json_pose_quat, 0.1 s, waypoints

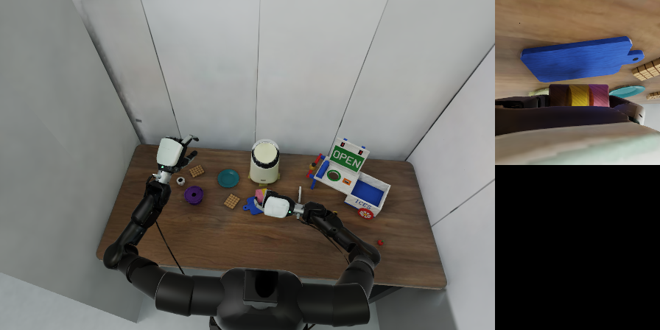R 456 -16 61, 69 29 -66, -30 95 10, 71, tips -44 108 173, -43 205 163, -32 123 99, -54 126 97, -74 129 93. L 517 260 314, 67 -55 -50, 50 -15 85, 39, tips 11 124 180, 13 184 175, 16 127 110, 35 129 106, 53 131 102. Camera -137 25 1165, 57 4 -82, 6 -100 0
{"right": {"position": [0.456, -0.016, 0.061], "rotation": [0.397, -0.116, 0.904, 0.109], "gripper": 0.071, "thumb": [-0.044, 0.108, 0.173], "index": [-0.043, 0.205, 0.163], "middle": [-0.032, 0.123, 0.099], "ring": [-0.054, 0.126, 0.097], "little": [-0.074, 0.129, 0.093]}, "left": {"position": [0.517, 0.260, 0.314], "rotation": [0.473, 0.740, 0.448, 0.168], "gripper": 0.039, "thumb": [0.011, 0.124, 0.180], "index": [0.013, 0.184, 0.175], "middle": [0.016, 0.127, 0.110], "ring": [0.035, 0.129, 0.106], "little": [0.053, 0.131, 0.102]}}

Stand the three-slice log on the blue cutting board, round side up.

{"right": {"position": [0.455, -0.015, 0.071], "rotation": [0.365, -0.086, 0.920, 0.113], "gripper": 0.025}, "left": {"position": [0.518, 0.261, 0.314], "rotation": [0.473, 0.739, 0.450, 0.169], "gripper": 0.044}}
